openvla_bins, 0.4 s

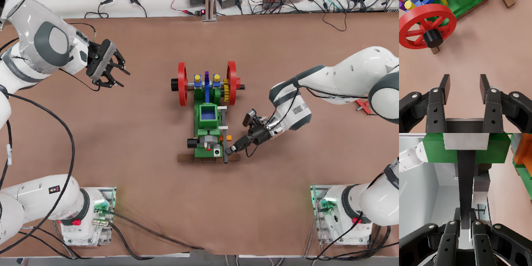R 115 75 936, -86 49 -16, 1 33 94, 14. L -274 -195 861, 45 30 84, -46 89 -7, 43. Camera 1042, -3 -33 -94

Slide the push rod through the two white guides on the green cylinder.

128 127 129 128 128 128 0 128 128 128 128 128 128 125
